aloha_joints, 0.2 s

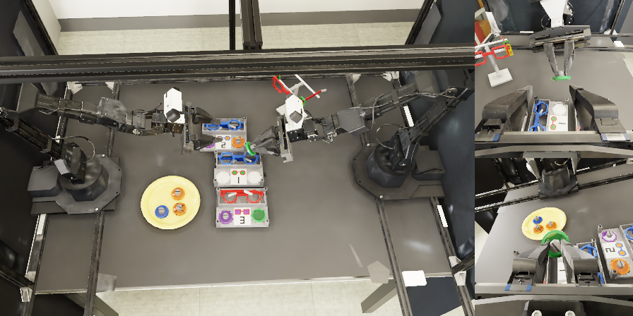R joints -3 -10 52 -11 -23 20, 7 -46 189, -3 95 -31, 98 -4 -20, 15. L joints 3 -21 50 3 -13 -2, 22 57 246, 4 -96 -27, -100 -4 -1, 51. Camera -628 38 1175, 52 -3 -86, -5 -100 0
[0.045, -0.364, 0.870, 0.055, -0.227, -0.032, 0.81, -0.047, -0.169, 0.916, -0.187, -0.405, 0.349, 0.24]

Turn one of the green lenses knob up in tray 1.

[0.027, -0.418, 0.779, 0.046, 0.088, -0.028, 0.81, -0.021, -0.147, 0.831, -0.164, -0.157, 0.380, 0.00]
